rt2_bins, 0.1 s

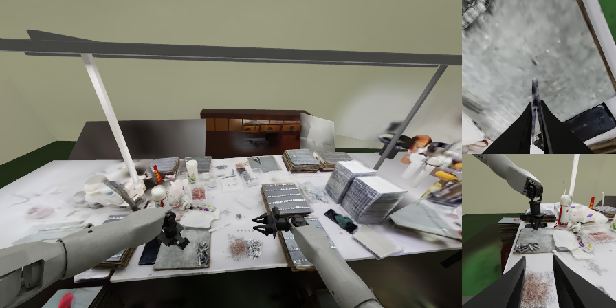R 585 -81 170, 0 100 0, 100 0 -1, 35. L 566 325 39, 0 0 -100, -83 56 0, 11. Base. Camera 150 57 828, 86 -2 -52, -1 -100 2

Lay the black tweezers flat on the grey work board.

0 130 126 130 128 127 127 154 129 128 125 128 128 128 255 128 128 128
